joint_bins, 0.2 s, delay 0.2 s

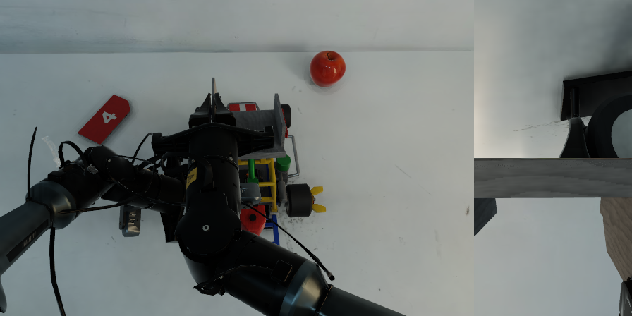R joints 57 114 -98 -83 54 -87, 432 52 282, 98 4 -22, -4 100 -2, 3. L joints -13 112 -72 -50 45 -70, 387 79 66, 16 -60 -78, 98 4 18, 54. Camera 97 23 684, 53 0 -85, -1 -100 0

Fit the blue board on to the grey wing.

128 128 128 128 128 128 0 128 128 128 128 128 128 34
